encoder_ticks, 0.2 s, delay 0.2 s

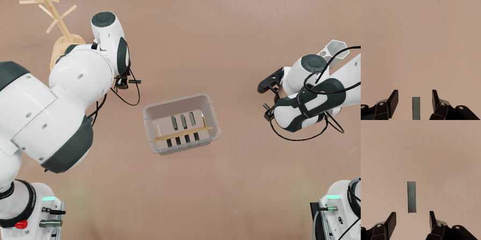R joints 44 12 -9 -158 15 169 -15, 320 -326 13, 0 0 -100, 60 -80 0, 55. L joints 97 -43 -130 -122 -53 139 -81, 472 243 15, 0 0 -100, 100 -9 0, 56. Camera -93 20 1037, 36 1 -93, -1 -100 -1
2545,2180,1943,247,2213,3975,1873,55,3152,1558,569,661,1448,3629,1122,56

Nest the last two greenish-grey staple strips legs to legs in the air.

2545,2173,1942,247,2213,3970,1873,56,3152,1558,569,659,1445,3634,1124,56
